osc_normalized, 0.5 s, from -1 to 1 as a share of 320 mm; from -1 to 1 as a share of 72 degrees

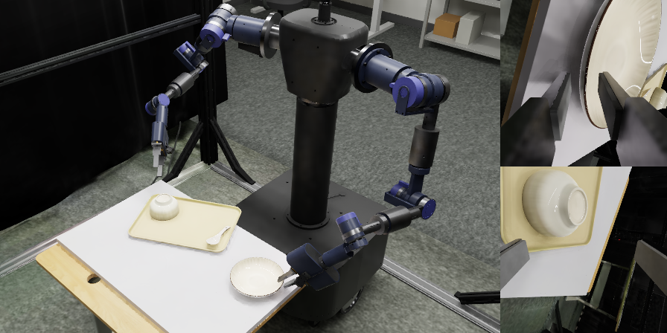R 435 -391 136, 63 56 -53, 39 36 85, 89. L 493 293 34, 29 -64 -72, 31 -65 70, 23. Camera 1499 1040 1343, -62 -55 -56, -67 75 0

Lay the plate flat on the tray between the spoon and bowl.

[0.000, 0.000, 0.000, 0.000, 0.000, 0.000, -1.00, 0.001, -0.018, 0.045, 0.004, 0.000, -0.001, 1.00]
